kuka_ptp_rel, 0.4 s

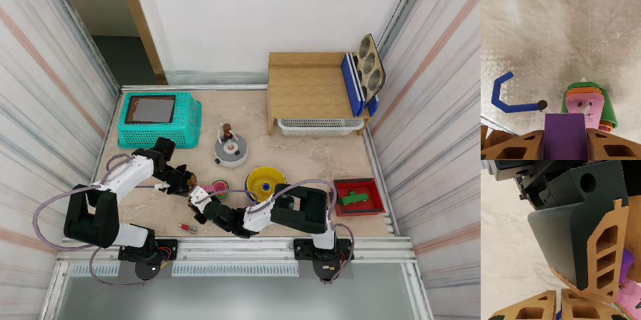R joints 79 111 45 44 23 9, 158 154 71, 54 76 -36, 81 -58 0, 0. L joints -15 80 46 -50 35 -101, 203 152 73, -7 -57 -82, 100 -10 -2, 21. Camera -168 -28 960, 48 1 -88, 0 -100 -1

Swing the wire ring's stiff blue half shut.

R: PTP_REL {A1 0.14, A2 2.73, A3 2.44, A4 0.30, A5 0.14, A6 0.06}
L: PTP_REL {A1 0.09, A2 0.01, A3 0.03, A4 0.00, A5 -0.01, A6 0.03}
L: GRIP(0.0)
